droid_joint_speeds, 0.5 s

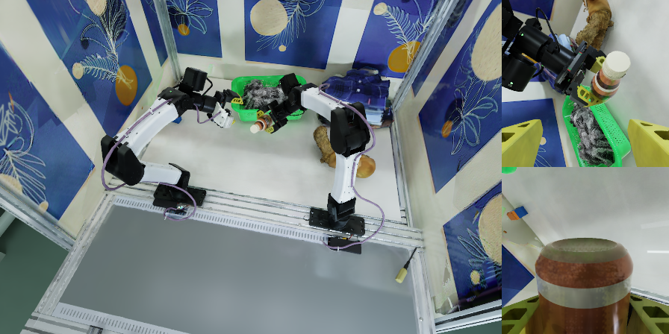R joints 36 106 87 -44 -35 72, 303 30 176, -3 69 -72, -48 -65 -59, 52. L joints -21 54 58 -41 36 100, 222 115 296, 38 -78 -49, -45 31 -84, 67. Camera -502 -85 981, 58 12 -81, 20 -98 0

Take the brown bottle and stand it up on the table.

[0.00, -0.01, 0.00, 0.00, 0.01, 0.00, 0.87, -0.01, 0.01, 0.01, 0.00, -0.01, 0.00, 0.29]
